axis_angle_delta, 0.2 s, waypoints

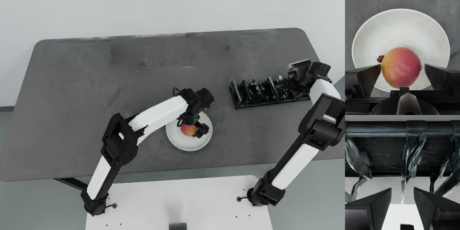R 475 -505 69, 64 6 -77, -10 99 0, 33. L 285 -58 62, 11 -6 -99, 71 70 4, 87. Camera -87 28 859, 47 -2 -88, -4 -100 0

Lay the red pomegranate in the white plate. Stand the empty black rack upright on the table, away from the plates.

right position: -0.1 0.0 0.1; rotation: 0.46 0.83 0.30 0.4; gripper: 3.4
left position: -0.2 -0.1 -0.2; rotation: -0.56 0.68 0.47 0.7; gripper: 8.8
